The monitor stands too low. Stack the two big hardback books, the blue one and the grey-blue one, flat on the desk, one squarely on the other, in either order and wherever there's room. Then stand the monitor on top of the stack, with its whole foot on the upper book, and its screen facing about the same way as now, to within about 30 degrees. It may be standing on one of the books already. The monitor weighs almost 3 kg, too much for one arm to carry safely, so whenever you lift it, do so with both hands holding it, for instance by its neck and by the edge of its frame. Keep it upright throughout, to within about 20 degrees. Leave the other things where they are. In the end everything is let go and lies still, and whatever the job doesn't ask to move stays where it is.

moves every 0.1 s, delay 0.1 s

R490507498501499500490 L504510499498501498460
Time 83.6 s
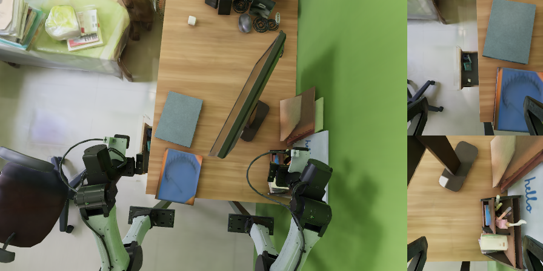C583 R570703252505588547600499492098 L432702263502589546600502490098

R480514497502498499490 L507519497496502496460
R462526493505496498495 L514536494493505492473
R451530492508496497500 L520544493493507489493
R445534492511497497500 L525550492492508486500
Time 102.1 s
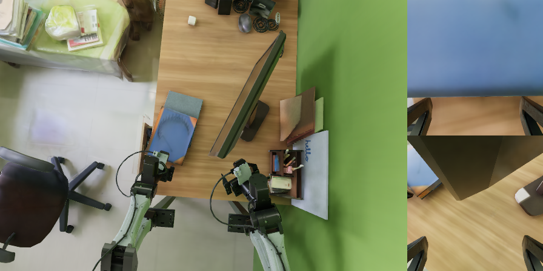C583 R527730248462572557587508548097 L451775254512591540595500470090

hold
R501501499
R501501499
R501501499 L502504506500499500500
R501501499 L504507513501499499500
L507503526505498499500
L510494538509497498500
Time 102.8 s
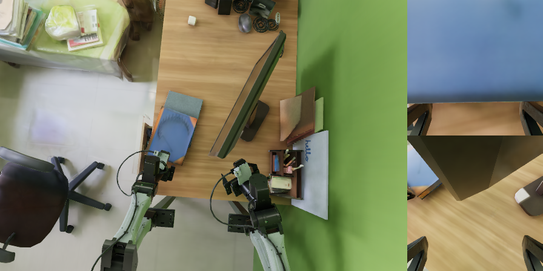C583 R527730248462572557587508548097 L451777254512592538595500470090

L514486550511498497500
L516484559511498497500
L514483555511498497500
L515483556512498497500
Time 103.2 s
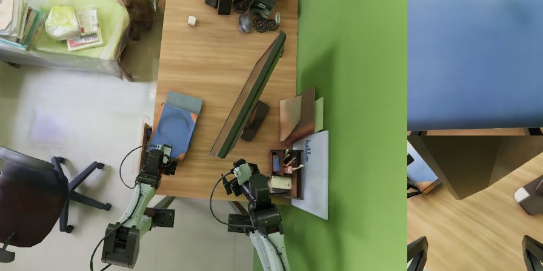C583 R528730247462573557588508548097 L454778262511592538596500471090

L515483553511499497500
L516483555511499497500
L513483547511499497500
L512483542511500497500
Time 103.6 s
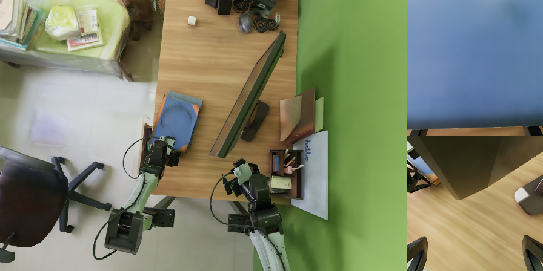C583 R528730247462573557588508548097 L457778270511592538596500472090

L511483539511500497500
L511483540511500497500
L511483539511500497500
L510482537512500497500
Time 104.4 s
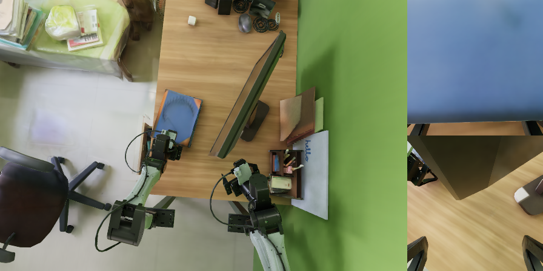C583 R528730247462573557588508548097 L459778277511591541596500473090

L509479535514501496500
L509479534514501497500
L509479534514501497500
L509479534514501497500
L509479534514501496500
L509479534514501496500
L509480533513501496500
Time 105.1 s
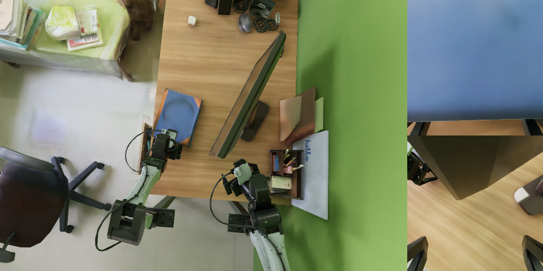C583 R528730247462573557588508548097 L459777279512590542596500473090

L508481529512501497500
L506483523511501497500
L504487516508500498500
L503492510505500498500
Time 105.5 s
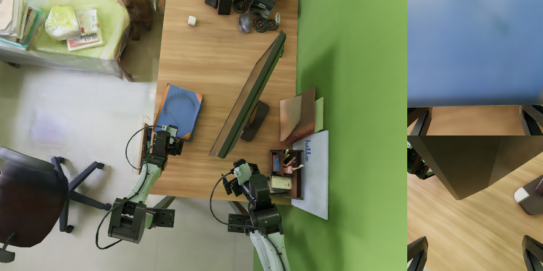C583 R528730247462573557588508548097 L461775284513587547596501472090

L501495505503500499500
L500500498
L498505492497500501500
L498507490496500501500
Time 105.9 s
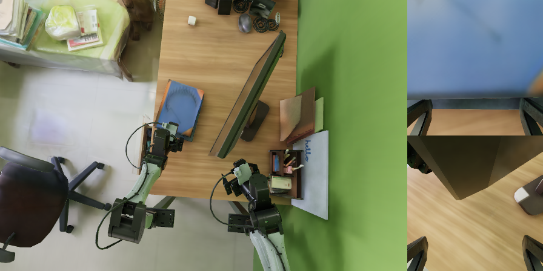C583 R528730247462573557588508548097 L462771289515582555596501472090

L498507490496500501500
L498507490496500501500
L498507490496500501500
L498507490496500501500
L498507491496500501500
L498507491496500501500
L498507491496500501500
L498507491496500501500
L498505494497500501500
L499502497
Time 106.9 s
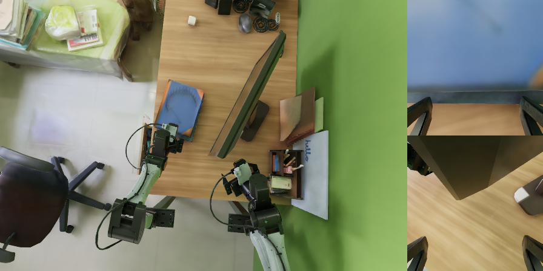C583 R528730247462573557588508548097 L462772287515584553596501472090

hold
hold
hold
hold
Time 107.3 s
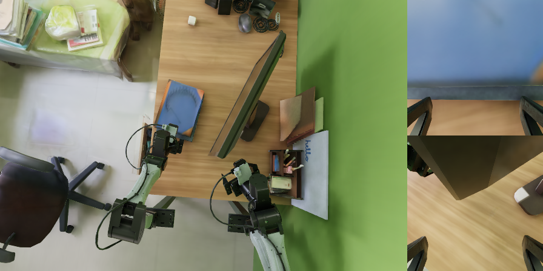C583 R528730247462573557588508548097 L462773286514585551596501472090

hold
L500492501501500500508
L500485500501500499508
L499474505501501498500
L499466511501502497500
L499465530500504494500
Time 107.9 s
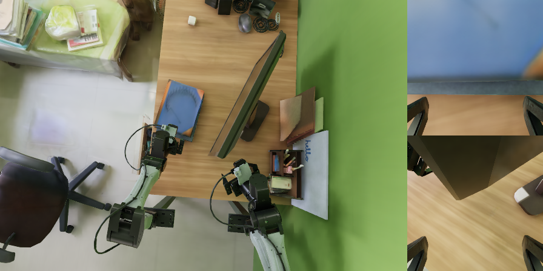C583 R528730247462573557588508548097 L462770286515584552596500472097

L497469543499506492500
L496482556497509489500
L497498560494512488500
L500509561492514486500
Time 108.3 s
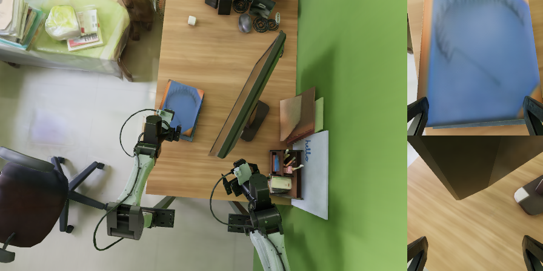C583 R528730247462573557588508548097 L461756303524580554594493467097

L502510562493515485500
L504508562494515484500
L504509560494515484500
L506516546494513486500
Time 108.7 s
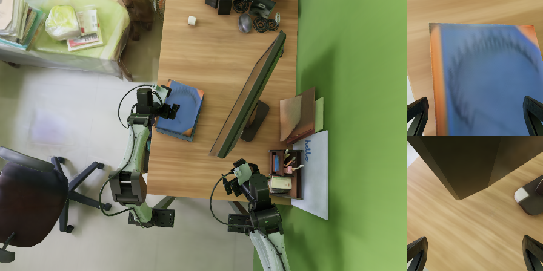C583 R528730247462573557588508548097 L461756327541578548588480457097

L507524531493511488500
L509532512492508491500
L509534506493506493500
L506530502494504494500
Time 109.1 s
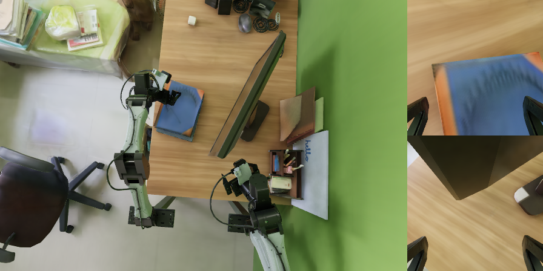C583 R528730247462573557588508548097 L463760339552575542582471450097

L504523503497503495500
L501516503498502496500
L500511503499502497500
L499511503
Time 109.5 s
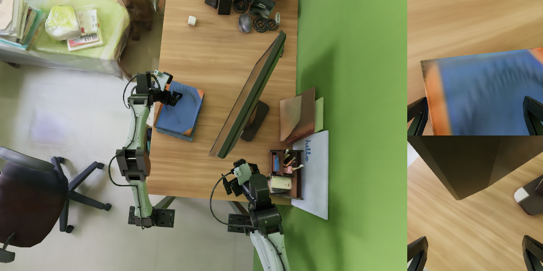C583 R528730247462573557588508548097 L464764339554575539580468450097

L499512503
L499513502
L499513502
L499512500
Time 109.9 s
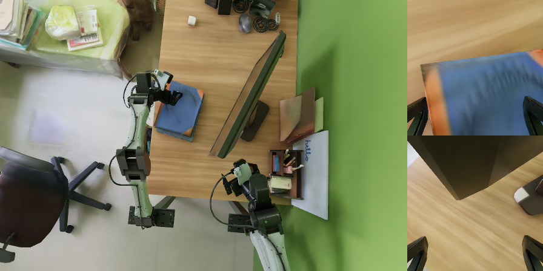C583 R528730247462573557588508548097 L465764340555574538580467449097

L499507499
hold
hold
hold
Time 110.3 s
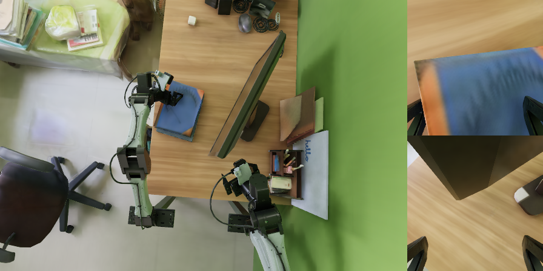C583 R528730247462573557588508548097 L465767340556574537579465449097

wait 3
L501500498
L504500496
L505500493
L506499491
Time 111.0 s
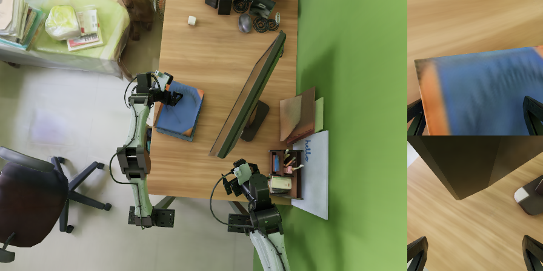C583 R528730247462573557588508548097 L465768339557574536579465449097

L504494493
L504492491
L505492488
L506492488
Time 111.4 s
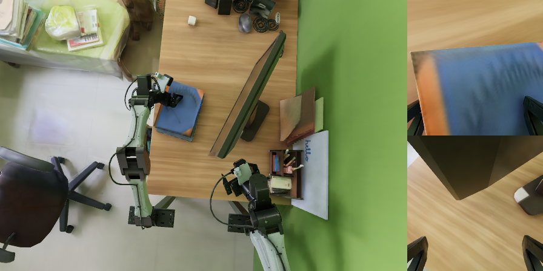C583 R528730247462573557588508548097 L465769339557573538578465449098

L506492489
L506492491
L506492491
L506492491
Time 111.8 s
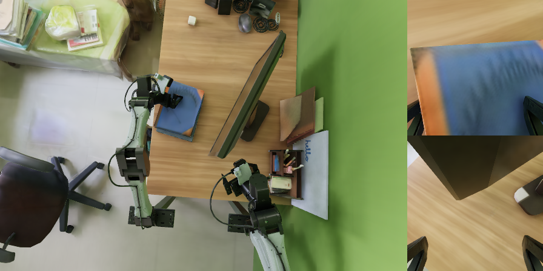C583 R528730247462573557588508548097 L464769338557573538579465449098

L506492491
L506492493
L506493496
L506494498
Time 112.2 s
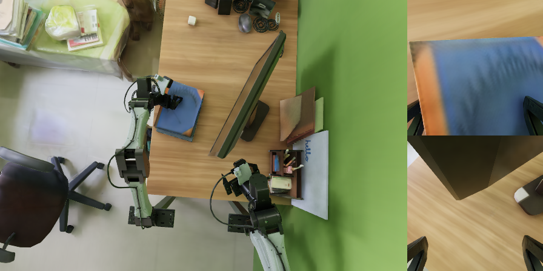C583 R528730247462573557588508548097 L464769336556574538579466450098

L506494499
L505495499
L505495500
L503496500
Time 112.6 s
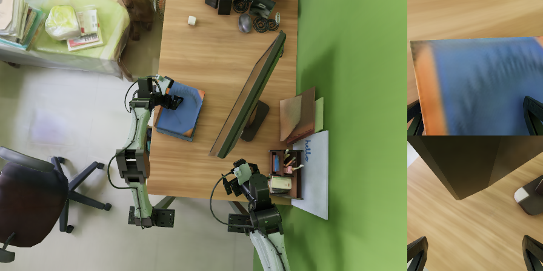C583 R528730247462573557588508548097 L465768336555575537580466450098

L502497501
L501497501
L501497501
L501497502
L501497501
L501497501
L501497501
L501497501
L501498501
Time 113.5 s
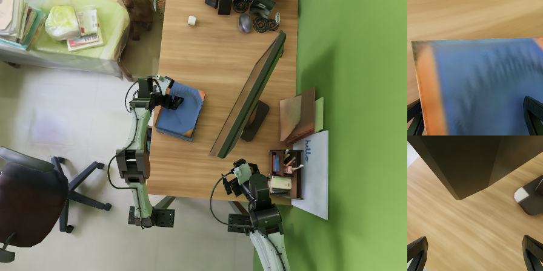C583 R528730247462573557588508548097 L466768335556574537579466450098

hold
L499500502
L499501502
L499500502
L493497502501499501482
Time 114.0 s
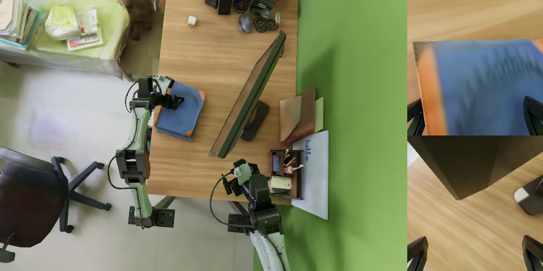C583 R528730247462573557588508548097 L466767335557574537579465449098

L487494501500499501482
L477488498497496500460
L467483496494492499463
L465483492485482497478
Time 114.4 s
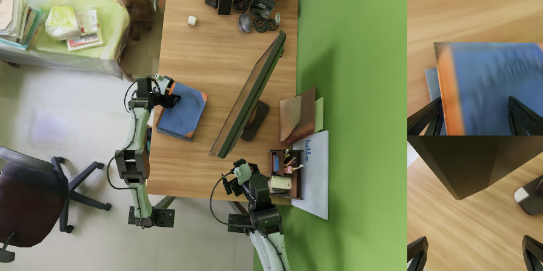C583 R528730247462573557588508548097 L464766335557573537579464450057

L466486490477473496500
L465497490469463495500
L463508488463457495500
L460517486459453496500
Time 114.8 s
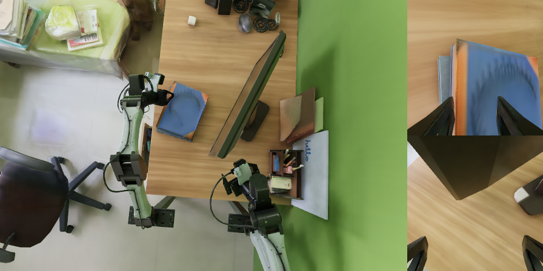C583 R528730247462573557588508548097 L460758334556575535583450474045

L457523486457451496500
L459535484455449495500
L462549480452449494500
L466561475450449493500
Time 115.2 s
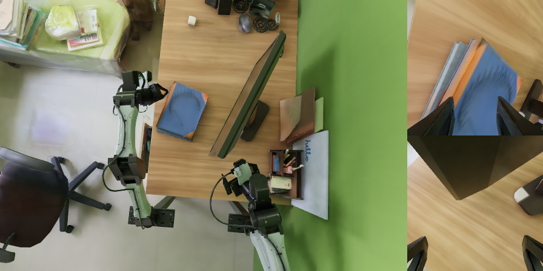C583 R528730247462573557588508548097 L454752332551580533577441525045

L468562474451449492500
L472558476456455495500
L474554479461460497500
L479553483467470501500
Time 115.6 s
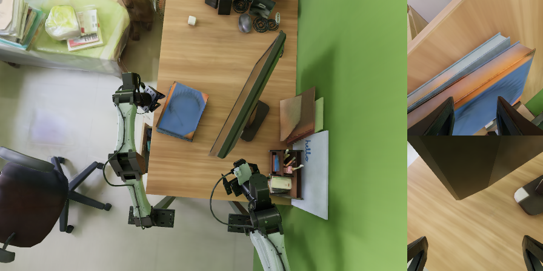C583 R528730247462573557588508548097 L451761327550584521549453573045

L483552484471477503500
L483547486477484505500
L483544485480488506500
L482538486484491507500
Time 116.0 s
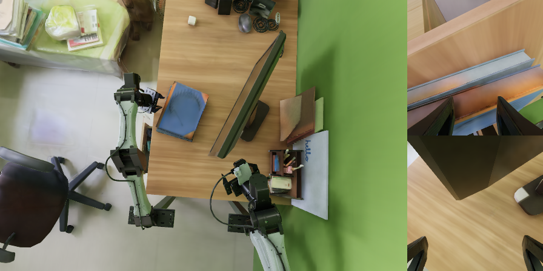C583 R528730247462573557588508548097 L451767327550585515532466588044

L482534488487494507500
L482533489488496508500
L482532489489496508500
L482533489489497507500
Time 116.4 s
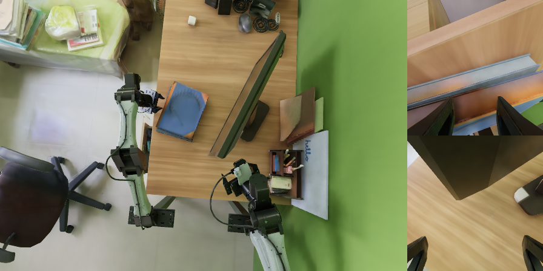C583 R528730247462573557588508548097 L450768326550586514529469591044

L483534488489497507500
L484531489490498506500
L488521491493498505500
L491508496497499504500
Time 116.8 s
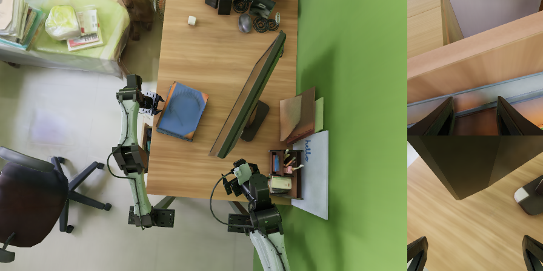C583 R528730247462573557588508548097 L449774324547588508529476593044

L493499500
L496497501
L499497501
L500497502
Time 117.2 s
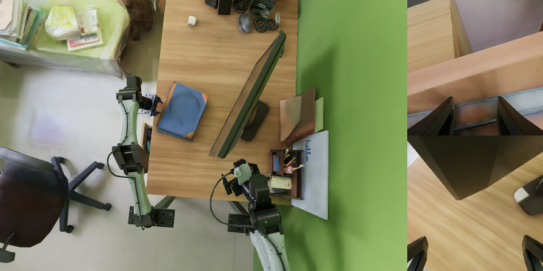C583 R528730247462573557588508548097 L446777323543590506528481594044

L501497501
L501497501
L501498501
L501498501
L501498501
L501498501
L501498501
L501498501
L501498501
L501498501
L501498501
L501498501
L500486501505499500500
L499475501509499501500
L507458499515498504500
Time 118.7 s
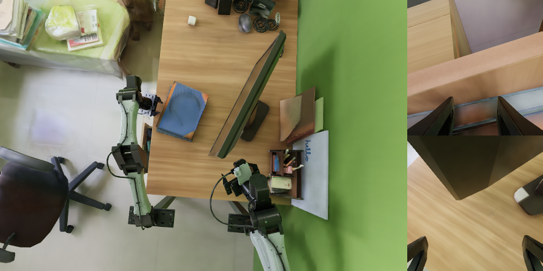C583 R528730247462573557588508548097 L446777323543590506528480594044

L514443504521496508500
L536447503522494514500
L558458504520493519500
L577480501516491520500
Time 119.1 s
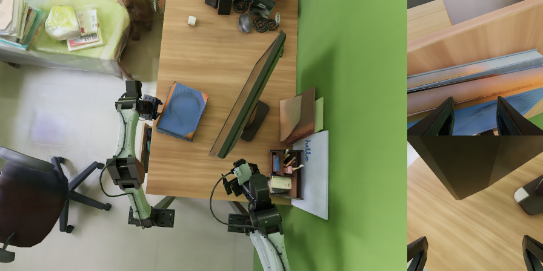C583 R528730247462573557588508548097 L452762318537591520528468591044

L581495498512489519500
L574504496510485518500
L568503497510483518500
L561505498510482517500
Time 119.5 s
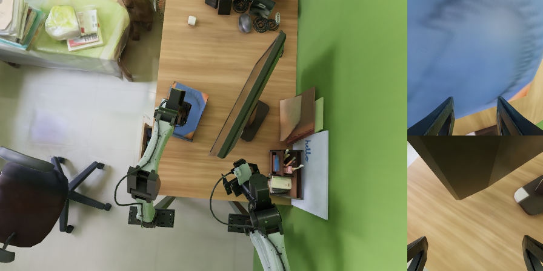C583 R528730247462573557588508548097 L483759313521593530533464587044

L559510499509483517500
L539527502503485516500
L519542500497486517500
L497548500493489516500
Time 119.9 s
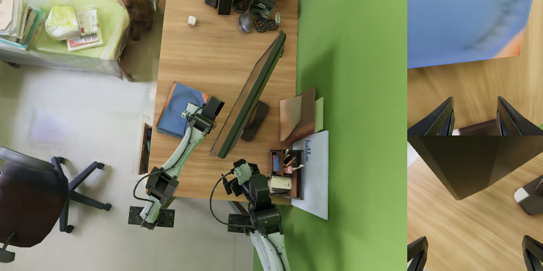C583 R528730247462573557588508548097 L505758311510591540530459586044

L483547502492490515500
L482537500493494512500
L485529500495495510500
L487519501497496508500
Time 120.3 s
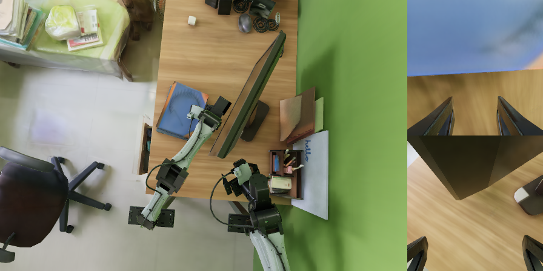C583 R528730247462573557588508548097 L507771312498594533528469591044

L489514501498497506500
L490512501499498506500
L490512500499498506500
L490512500499498506500
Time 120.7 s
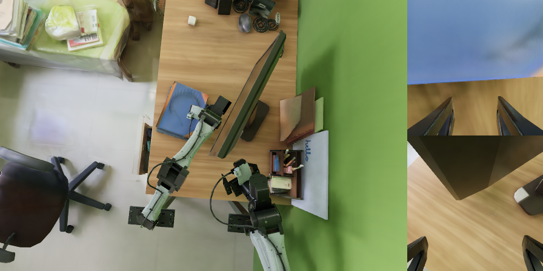C583 R528730247462573557588508548097 L506772312496595532527470592044

L490512500499498505500
L492511500499498505500
L494508500499498503500
L497504500
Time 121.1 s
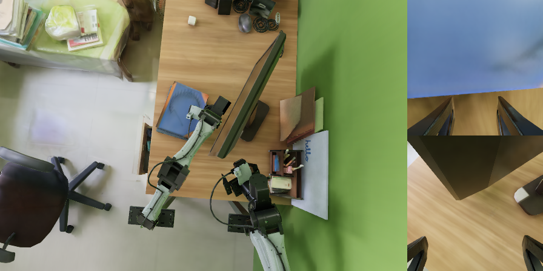C583 R528730247462573557588508548097 L505774312493595531527471592044

hold
L500497502
L501498501
hold
